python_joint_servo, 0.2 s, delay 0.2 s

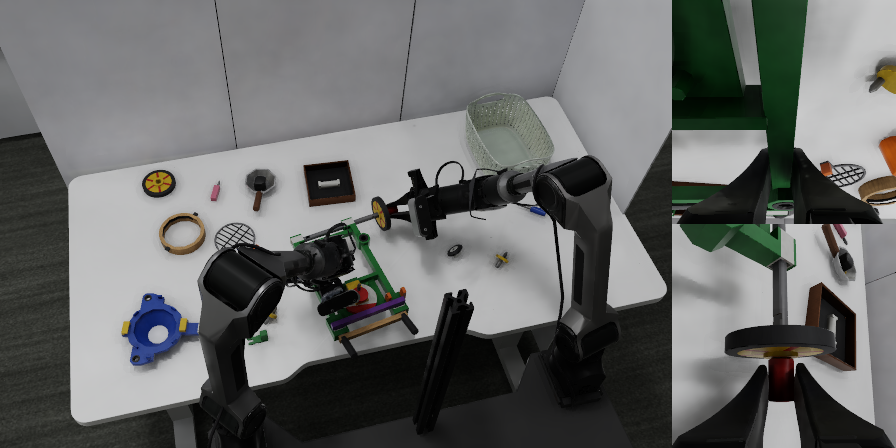R joints 16 114 -53 -73 -34 -16, 389 -74 72, 42 69 -59, 73 13 67, 16. L joints -46 96 -47 42 40 88, 270 127 79, 44 12 -89, -20 98 3, 12. Camera -433 230 1231, 57 -12 -81, -21 -98 0
right.servo_j([0.284, 1.981, -0.929, -1.283, -0.602, -0.279])
right.gripper.move(0.016)
left.servo_j([-0.809, 1.674, -0.816, 0.742, 0.706, 1.537])
left.gripper.move(0.012)

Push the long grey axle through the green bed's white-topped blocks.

right.servo_j([0.331, 1.978, -0.932, -1.265, -0.641, -0.288])
right.gripper.move(0.000)
left.servo_j([-0.838, 1.683, -0.859, 0.738, 0.653, 1.560])
left.gripper.move(0.000)
